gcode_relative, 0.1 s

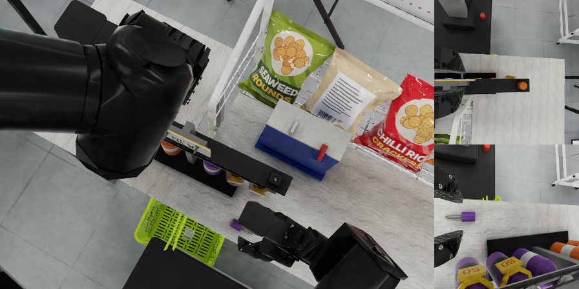R 288 -4 77, 0 47 -88, 100 -1 -1, 47. L 364 231 347, 0 25 -97, 100 1 0, 24. Camera 208 27 975, 23 12 -96, 46 -89 0

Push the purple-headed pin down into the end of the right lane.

T1 G91 G1 X-0.3 Y5.0 Z-9.9 A-0.4 B0.0 C0.4 S45.4
T2 G91 G1 X0.0 Y0.0 Z0.0 A0.0 B0.0 C0.0 S25.2
